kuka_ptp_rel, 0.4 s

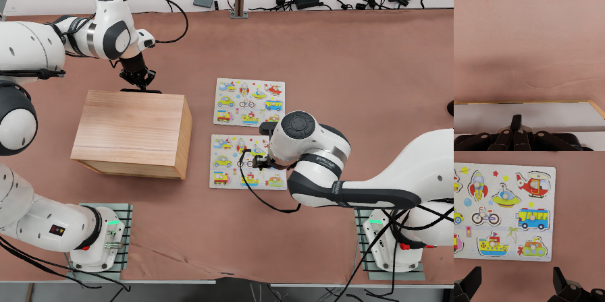R joints 10 -6 57 -144 8 140 61, 180 -103 155, 0 0 -100, -1 -100 0, 88. L joints -17 14 2 -120 -3 121 -10, 495 370 149, -21 1 -98, -8 -100 1, 1. Camera -52 39 1041, 31 2 -95, 0 -100 -2

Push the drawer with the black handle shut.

R: GRIP(88.8)
L: PTP_REL {A1 0.03, A2 -0.15, A3 -0.07, A4 -0.20, A5 0.00, A6 0.08, A7 -0.04}
L: GRIP(0.4)
